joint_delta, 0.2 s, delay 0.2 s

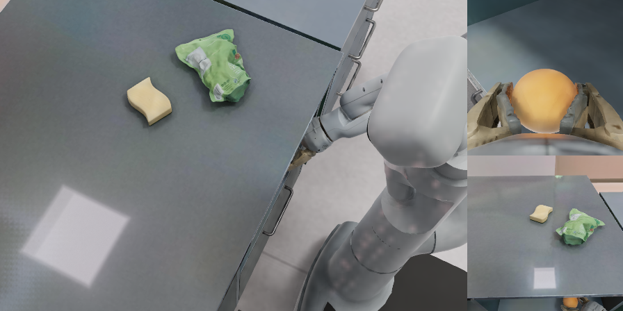R joints -56 37 57 126 97 20 -154, 347 -131 70, 59 64 -50, 73 -68 0, 63. Camera 163 523 1602, 18 -35 -92, -89 -46 0

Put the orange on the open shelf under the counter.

R495542529475513458482459
